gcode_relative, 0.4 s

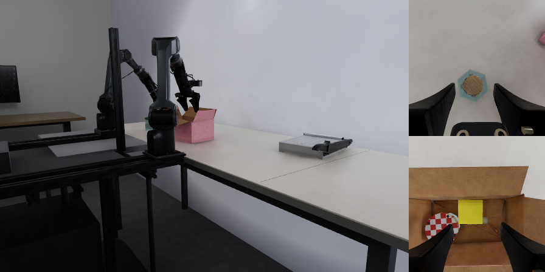R 304 -19 152, 34 4 -94, 12 -99 0, 72. L 378 388 112, 36 -36 -86, -69 -72 1, 59. Camera -471 -1174 271, 58 79 -18, 80 -60 -1

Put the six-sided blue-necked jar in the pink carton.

T1 G91 G1 X0.0 Y0.0 Z0.0 A0.0 B0.0 C0.0 S72.0
T2 G91 G1 X3.3 Y-3.1 Z-8.0 A0.0 B0.0 C0.0 S59.9
